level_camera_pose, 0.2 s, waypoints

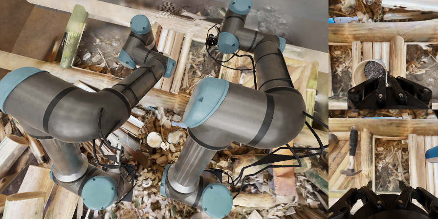R 264 827 510, 1 100 3, -96 0 26, 87. L -80 872 489, 7 99 8, -96 5 27, 6. Camera 1068, -2 97 23, 100 2 0
R566707377501600503404500526087 L480718372507599508404505527006

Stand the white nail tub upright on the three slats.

R566707377501600503404500526088 L480720372507599508404505526000
